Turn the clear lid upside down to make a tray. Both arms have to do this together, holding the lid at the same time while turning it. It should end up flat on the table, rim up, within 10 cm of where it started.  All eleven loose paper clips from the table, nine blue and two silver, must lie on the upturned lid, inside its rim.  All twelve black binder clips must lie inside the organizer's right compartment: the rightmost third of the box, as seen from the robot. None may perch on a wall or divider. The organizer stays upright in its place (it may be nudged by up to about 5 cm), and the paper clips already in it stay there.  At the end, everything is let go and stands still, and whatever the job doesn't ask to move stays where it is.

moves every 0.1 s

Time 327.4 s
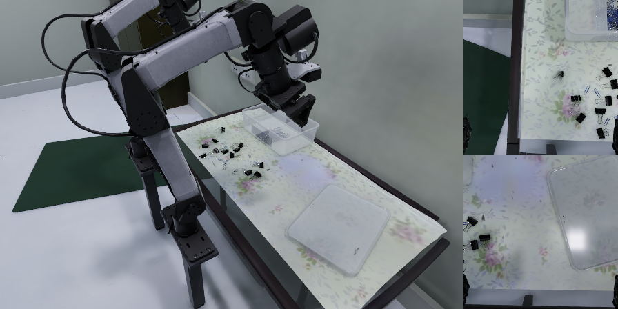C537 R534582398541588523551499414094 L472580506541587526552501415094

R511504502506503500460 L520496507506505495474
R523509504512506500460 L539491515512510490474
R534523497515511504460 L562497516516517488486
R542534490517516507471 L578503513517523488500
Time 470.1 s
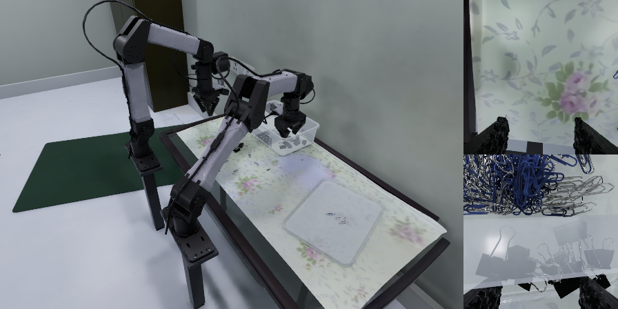C537 R556649479510598520583481553052 L476635499504600503562500422045

R501460502506500495500 L527508461518502475500
R500439501509500492500 L525511452517503474500
R499415501512500490500 L523514451515504476500
R497401499514500489500 L523513455513504477500
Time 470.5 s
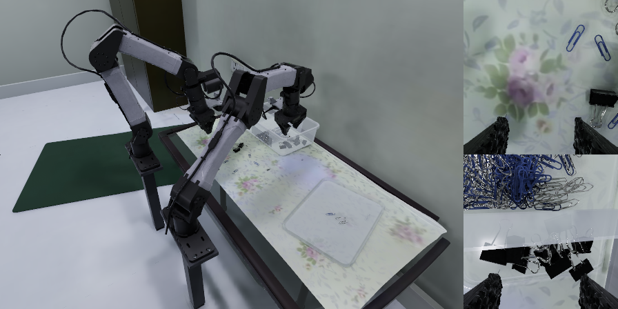C537 R556639479514596525582474552052 L476643479520597514554501416045

R483414482509504495500 L523508465510504479500
R468434466503507502500 L521506470508504481500
R454459463502515509500 L519501478506503484500
R449473470505521513500 L517499483505503487500
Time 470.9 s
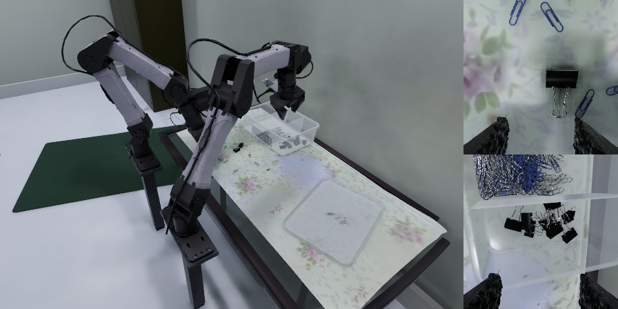C537 R548622471517595527585472544052 L476649468529594517546502411045

R445505480506525516500 L516494492504500489500
R439529492506526517500 L516491498503499490500
R442544500506523517500 L515490501502499491500
R451545505507521514500 L514490501502499491500
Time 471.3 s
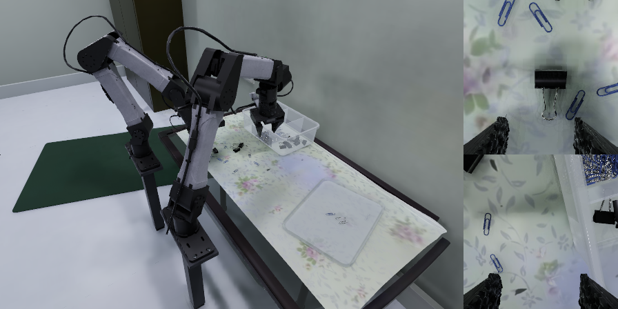C537 R529637461504598518596491526052 L477650466532593519546502411045

R465534507508518510500 L513490500501500492500
R473522507509516508500 L512491500501500492500
R481508510509512505500 L511492499501500494500
R484501510508508504500 L507495499501500496500
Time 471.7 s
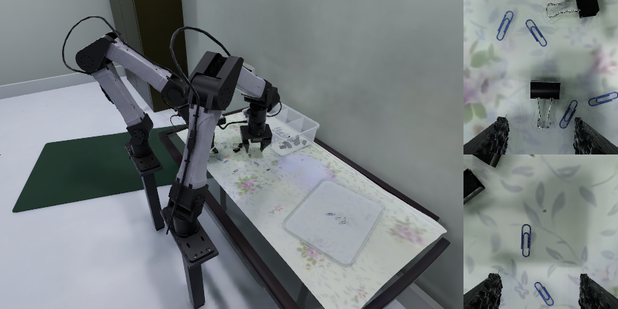C537 R520651458498599515599499513052 L479648467536591520547500412045

R489492512508505502500 L504498500
R492487511508503501500 L502498500
R494484511508502501500
R494482510507502501500
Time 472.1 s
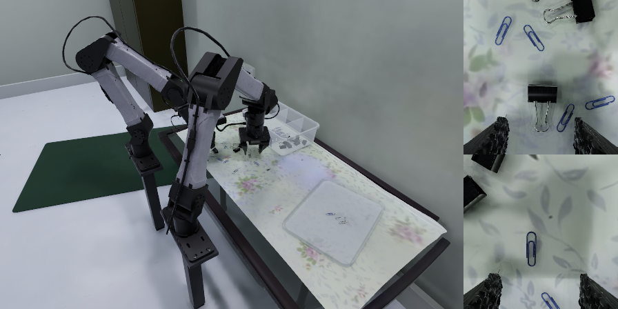C537 R519653458499599517599500510052 L480648466538590520547500412045

R494483509507501501500
R494483509506501501500
R495485507505501501500
R496491505503500501500
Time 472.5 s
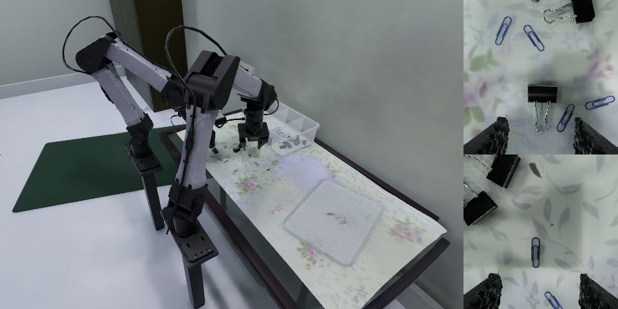C537 R518649460498598522600500509052 L480648466538590520547500412045

R498497502
hold
hold
hold
hold
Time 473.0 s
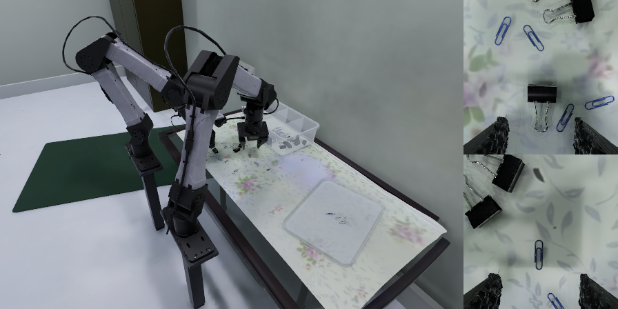C537 R517649461498597523600500509052 L480648466538590520547500412045

R502508505501500499477 L509503502500501498500
R502516510502501498477 L519505503500501495500
R501524510502501499487 L520513505500501496500
R499532506499500500500 L516520505
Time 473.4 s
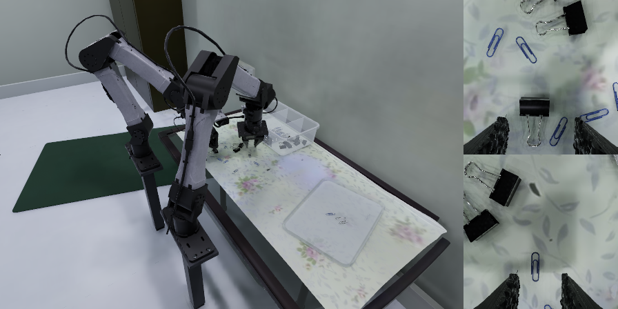C537 R517650463500596526600498509029 L484649467540589520547499412045

R498535500497500502500 L510522506500501500500
R497534497495500502500 L505522505499502502500
R498527496496500502500 L502520503499502503500
R498521497497500502500 L499519502499502503500
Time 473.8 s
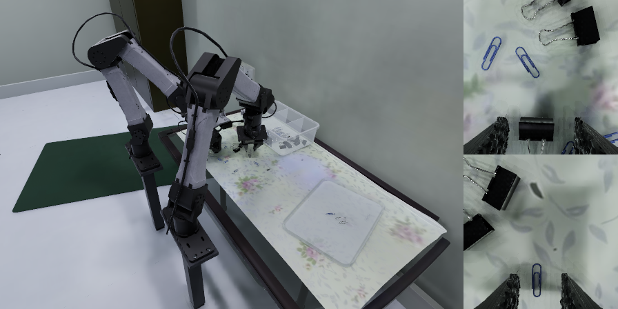C537 R517654464499597525600499509029 L486653468539589521548500412045

R499519497497500501500 L497515500499502502500
R498519496496500502500 L496513500499502502500
R498519495496500502500 L497510500499502502500
R498519495496500502500 L497509500499502502500
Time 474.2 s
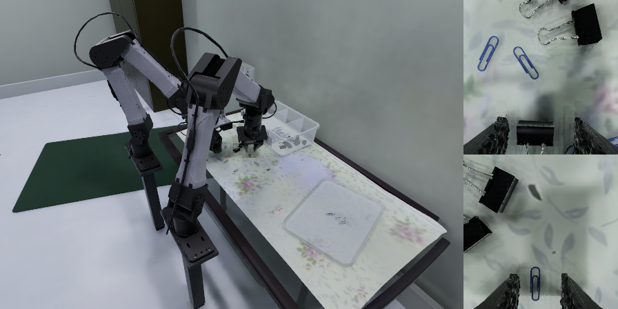C537 R517656464499597525600499509029 L486654468540589521548500412045

R498516496496500502500 L496510500499502503500
R499510497 L496510500499502503500
R500503499 L496509499499502502500
L497505498
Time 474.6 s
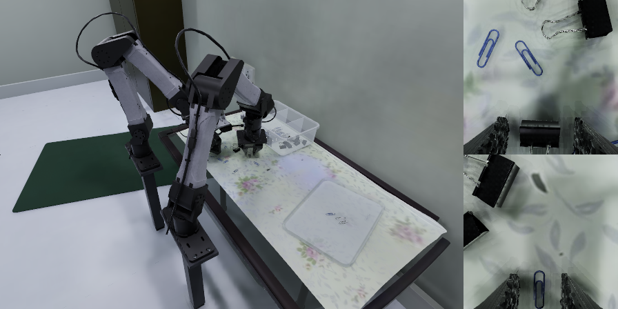C537 R517658463497597523600500509029 L485656469538590521547501412045

L499502498
hold
hold
hold
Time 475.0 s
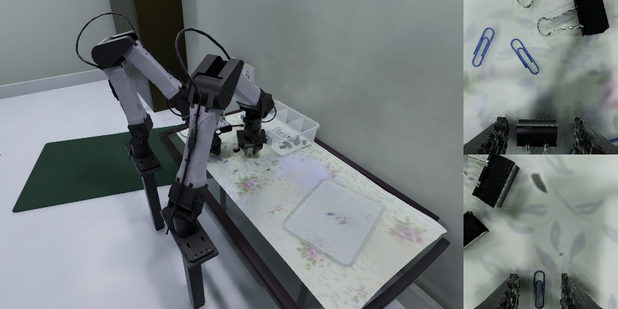C537 R517658463497597523600500509029 L486657468538590520546500411045

hold
R500502500500500500471 L500500500500500501460
R500502500500500500471 L500500501500500501460
R500502499500500500489 L500500500499500501476
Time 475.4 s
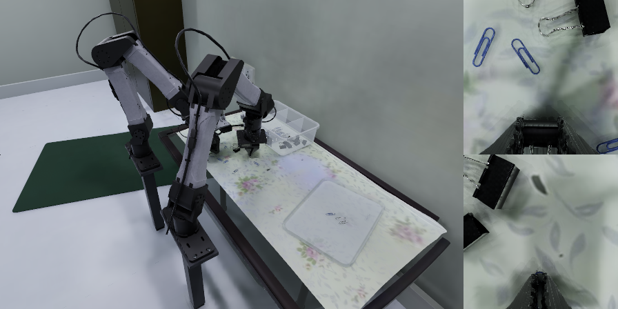C537 R517658463497597523600500509005 L486657468538590520546500411023

R500502499499500500495 L500500500499500500478
R500502499499500500495 L500500500500500501478
R500502499499500500495 L500500500500500501478
hold
R500501499
R500502499
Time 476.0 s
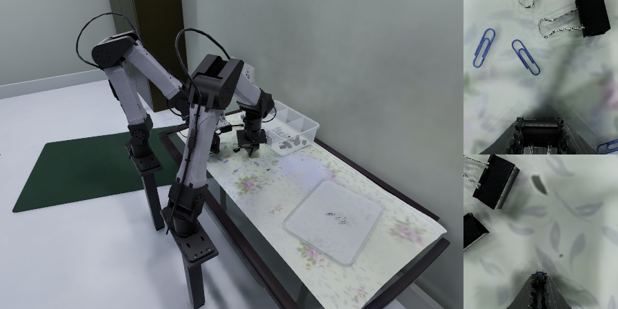C537 R517658463497597523600500509005 L486657468538590520546500411023

R500502499
hold
R500502499
R495494490495501502495 L486496499500501507490
R489487480491501505495 L473492499500502513490
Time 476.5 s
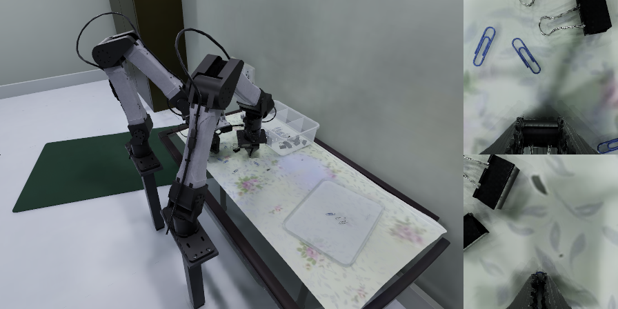C537 R517658463497597523600500509005 L485657468537591520546500411023

R495465484493504503495 L490468497502512507490
R501444488496507501495 L512444495504522499490
R521437472497517500495 L543438498507535496490
R539438453497527498495 L560446502510545498490
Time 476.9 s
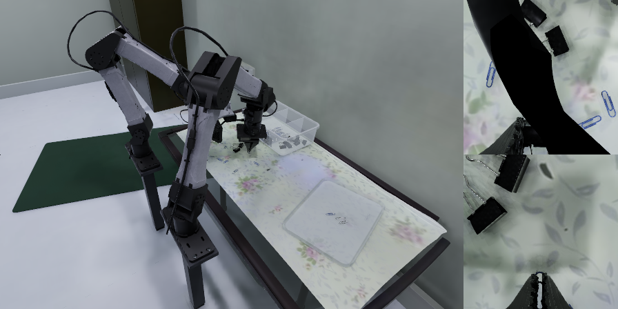C537 R515652461494598518600505505005 L489644468538591517531504405023

R551450429494535500495 L563465506512552504490
R555462419492539501495 L562478505513556508490
R552471418491539501495 L564479505513558508490
R549475420491538501495 L567475503512559506490
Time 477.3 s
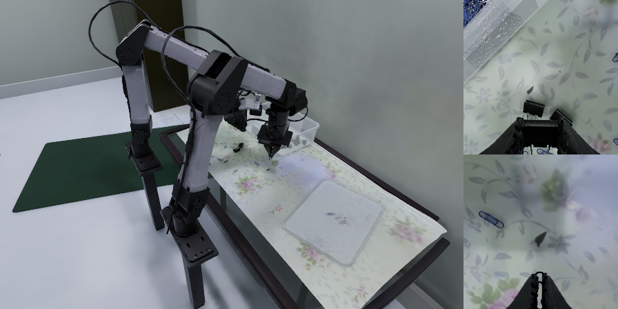C537 R535643436497599514592508461005 L515633471539592507476518405023

R549479421491538500495 L573472506511553502490
R551480421490539500495 L576471508510547500490
R551487422490538500495 L579475509508535496490
R550496423490537501495 L579479509507525493490
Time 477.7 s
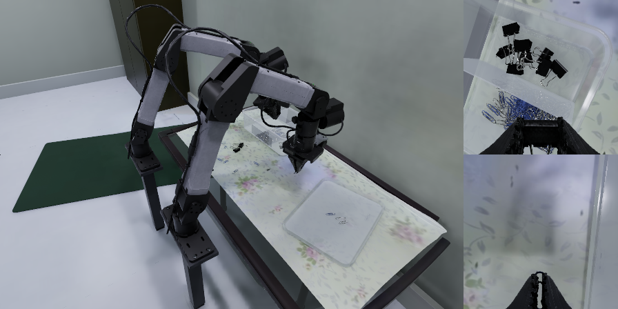C537 R550640416502600510572506431005 L541624476544590501443528423023

R547507430491533502495 L568490507505516492490
R547510437492529500495 L560498506503509492490
R533516454493520500495 L542516503500505497490
R519521467494513501495 L531529502499503500490
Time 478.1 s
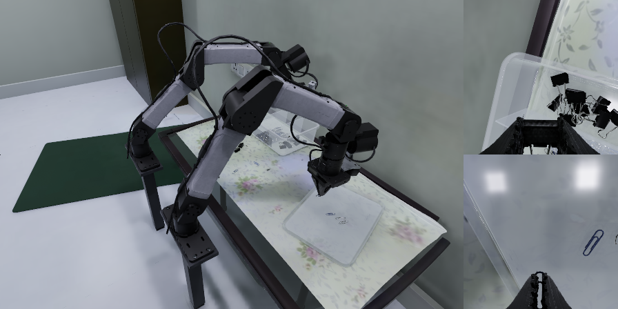C537 R565647396500600504545503411005 L565624479552585500437538432023

R506520480495507501495 L512543499498502506490
R501517486496504501495 L502549497497502509490
R498510489496502501495 L498546496497501509490
R500504490496501500495 L500542497497501508490
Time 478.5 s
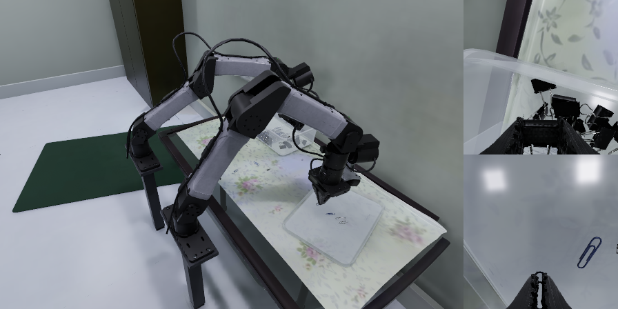C537 R565652394498600503542503409005 L566638479544590499434532432023

R501501490496501500495 L502531497497501505490
R500500490496501500495 L503523497498501503490
R500499490496501500495 L501512497
R499499490496501500495 L502504498
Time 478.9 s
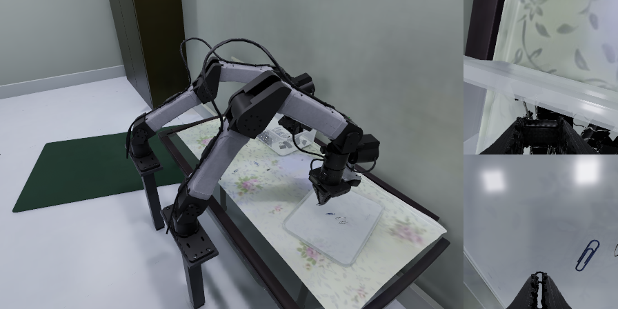C537 R566653394499600502542502409005 L565648479539592498432527432023

R499500491496501500495 L503500498
R499499492497501501495 L503500498
R499499494 L503500498
R499499497 L503500498
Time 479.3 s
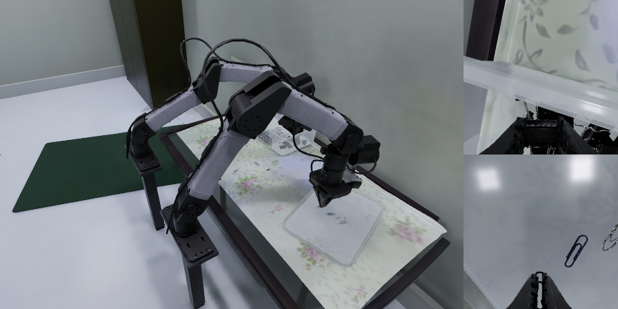C537 R566653392499600499541500409005 L566647479539592497432527432023

L502501498
R499499501 L502501498
R498499501 L501501499
R499499501
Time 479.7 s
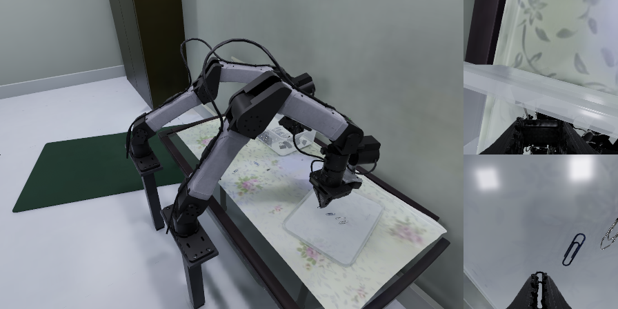C537 R566653391499600499541500409005 L566648479539592496431526432023

hold
hold
R501498501
R502498501
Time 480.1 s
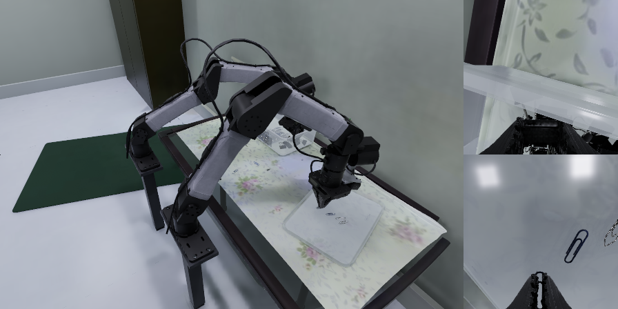C537 R565653391497600499541500409005 L566648478539592496431526432023

R503497502
R502498502
R501499501
hold
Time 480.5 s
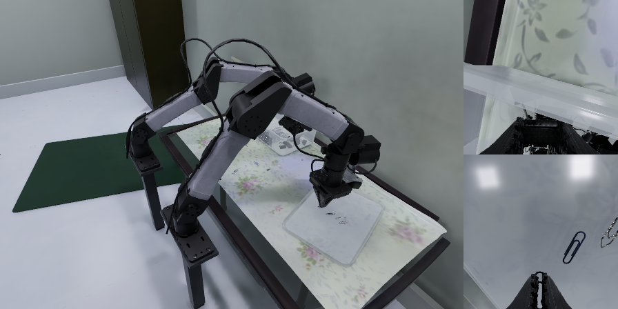C537 R565653391498600499541500409005 L566648478539592496431526432023

hold
R495490500500500502514 L501500500500500499536
R489480499500500504513 L502499500500500499536
R493470500500500502510 L502490500500500497529
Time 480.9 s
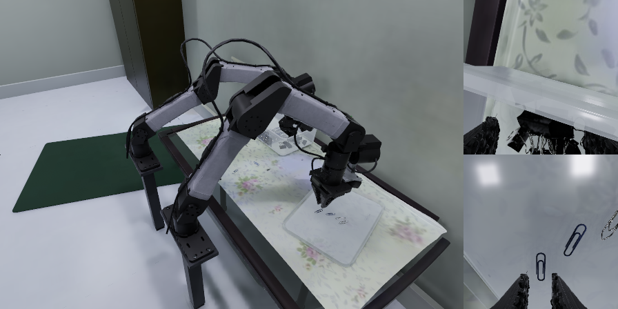C537 R564651391496600498541500409017 L566648478540592496432527432058

R498464500 L502481500500500496500
R503465501501500497500 L501461500501500493500
R504469501501500496500 L500440500502500489500
R500478500501500497500 L500418501502500486500
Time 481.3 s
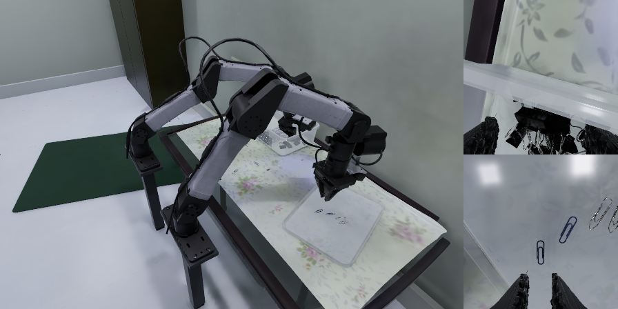C537 R566645391496600499541500409017 L565647478539592496431526432058

R499482500 L502401501503500482500
R499484500501500497500 L488405502501492484500
R500484500501500496500 L471417502498485489500
R501484500501500496500 L446451502492468497500
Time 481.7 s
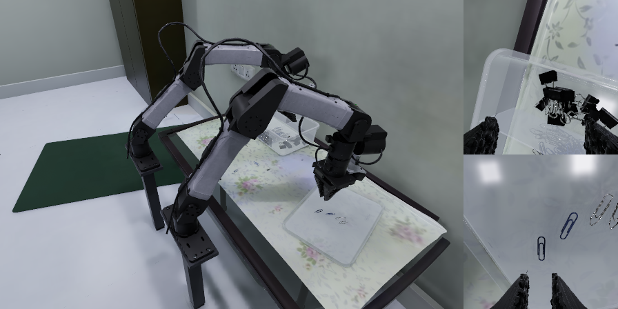C537 R565644391495600498541501409017 L560624478550587498439533428058

R501484500501500496500 L433478504488453501500
R501485500501500496500 L429507504485438503500
R501489500 L436518504485428501500
R500495500 L446520503486423497500
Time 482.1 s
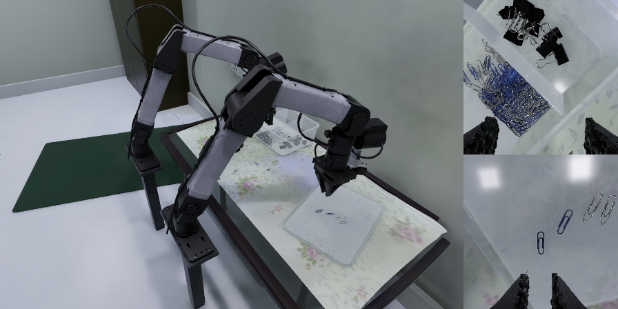C537 R566640391499600499541500409017 L535631478536593509484515403058

L452519501487421495500
R500503500 L456516502489422494500
R500503500 L458514503491424494500
R500503500 L462512504494431494500
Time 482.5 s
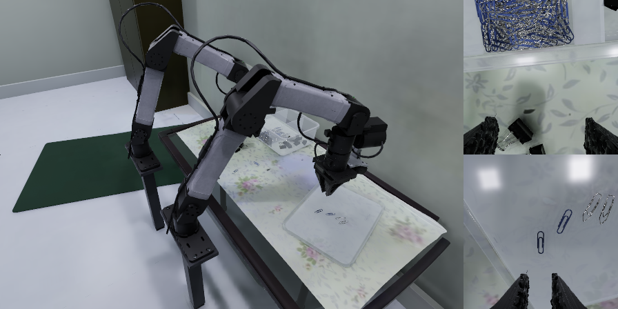C537 R566640391499600499541500409017 L519642477521596517551504414058

R500503500 L464511504495438496500
R499503500 L470507504498449496500
R500502500 L474504505499458497500
R500502500 L479499506501469498500
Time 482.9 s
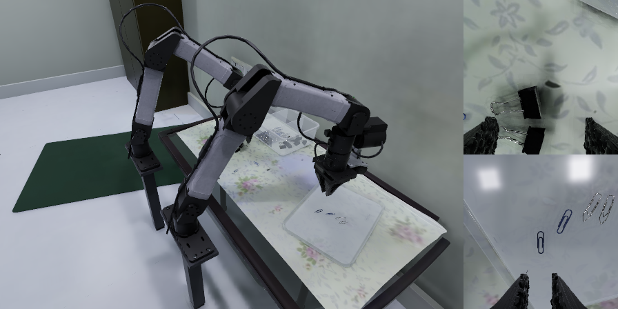C537 R566640391499600499541500409017 L510650476511598518584501446058

R500502500 L483496507503477498500
R500502500 L488492506504486498500
R500502500 L491490506504491498500
R500502500 L495487506505494498500
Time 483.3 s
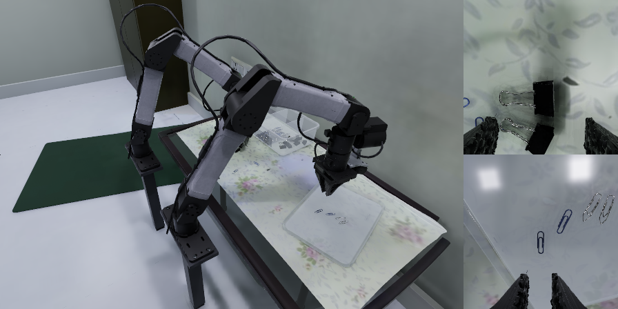C537 R566640391499600499541500409017 L508652476508598517590500457058

R500502500 L496486506505496498500
R500502500 L496486506505497498500
R500502500 L496486506505497498500
R500502500 L496488505505498498500
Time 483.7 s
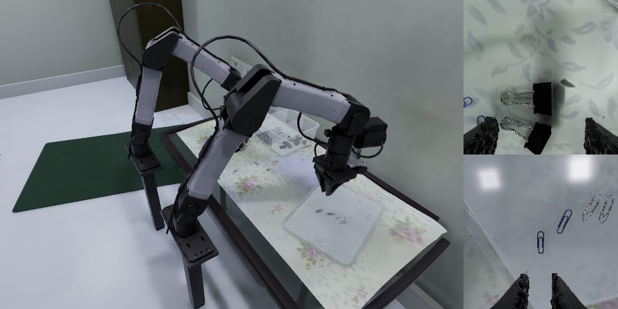C537 R566640391499600499541500409017 L508649477510598519591498459058

R500502500 L496494504504498500500
L495500503
R500502500 L495502501
L496503500
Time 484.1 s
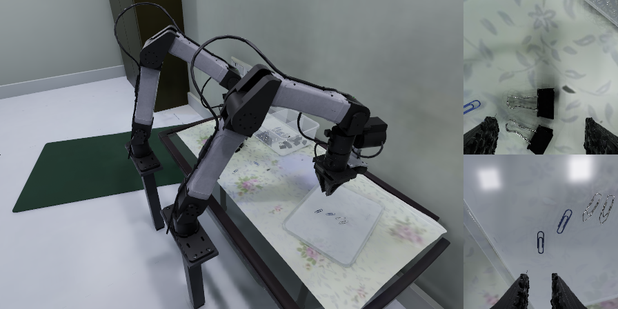C537 R566640391499600499541500409017 L508647478511597523592498461058

L496503499
L496503499
L497502499
L498502499
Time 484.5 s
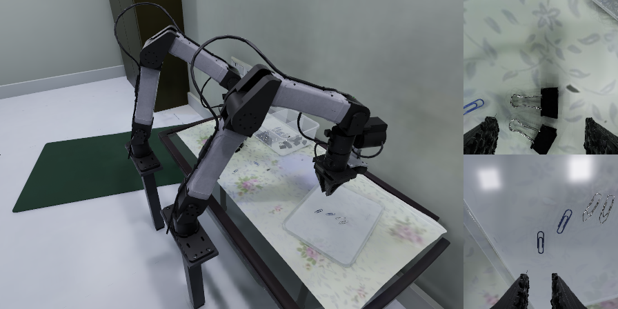C537 R566640391499600499541500409017 L507647478510597523592499461058

L499502499
hold
hold
hold
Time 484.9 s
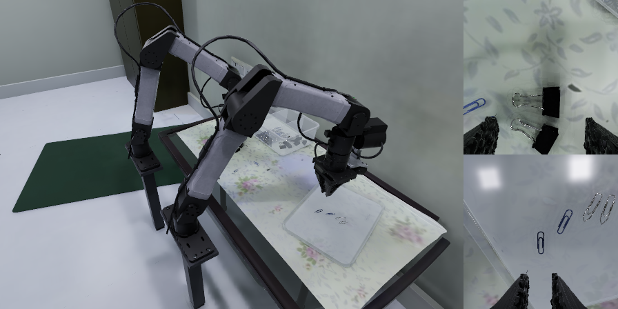C537 R566640391499600499541500409017 L507648478510597523592500461058

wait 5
L501505500499501499500
L501508501499501498500
L501512502
L504513502499501497500
L509513502500502496500
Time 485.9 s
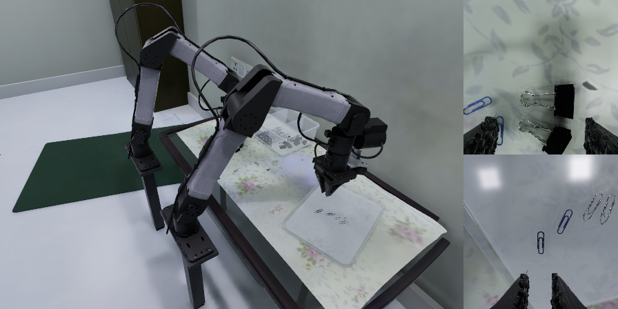C537 R566640391499600499541500409017 L505651478508597523592502461058

L510515503500501496500
L509515504499501497500
L509515505499501497500
L507513505
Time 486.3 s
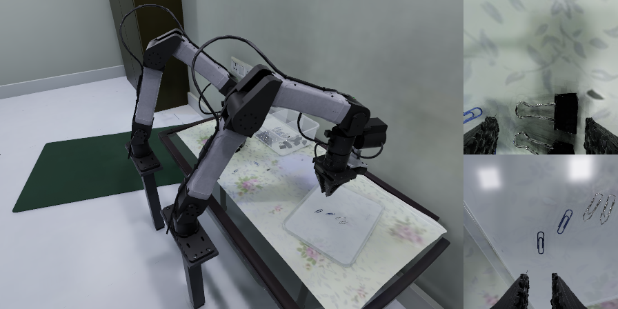C537 R566640391499600499541500409017 L505655478507597522592502461058

L505512505499501498500
L505508503
L507505503
L507503502499501497500
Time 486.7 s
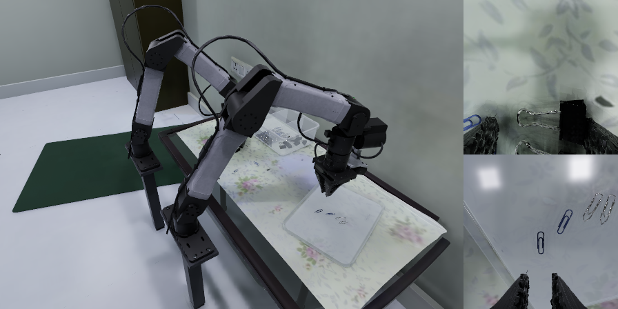C537 R566640391499600499541500409017 L505657479507597522592503461058

L507503502499501497500
L507503502499501497500
L507503502499501497500
L507503502499501497500
L507503502499500497500
L507503502499500497460
L507503502499501497460
L506503502499500497460
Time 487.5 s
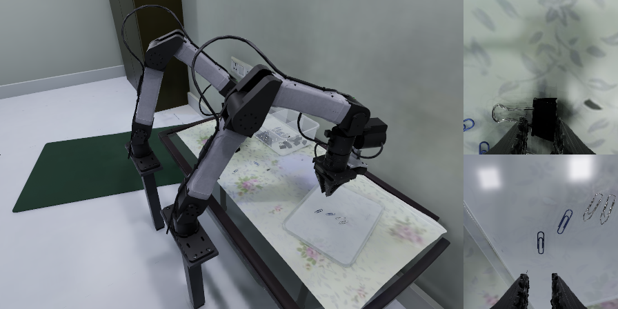C537 R566640391499600499541500409017 L506656479509597523592501460017

L502506501499500499480
L500506500499500500487
L500506500499500500487
L500506500499500500487
L500506500
L500506500
L499506500
L499506500
L500506500
L493507500498500503540
L487508499498499506540
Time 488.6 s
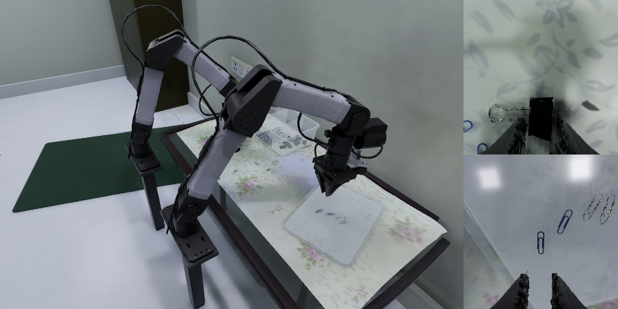C537 R566640391499600499541500409017 L506656479509597523592500460037

L488495496498499505535
L492480494499500502507
L496472493499500501500
L503465493500500497500
